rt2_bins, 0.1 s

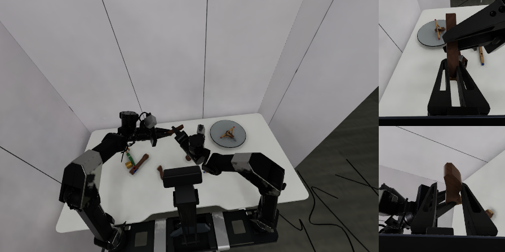R 347 22 257, 87 48 -2, 15 -30 -94, 35. L 345 55 246, 20 -93 -31, -98 -17 -11, 13. Camera -122 -13 809, 66 -4 -75, -10 -99 -3

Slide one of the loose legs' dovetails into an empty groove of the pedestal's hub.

0 128 128 128 127 129 128 255 128 128 128 128 128 128 255
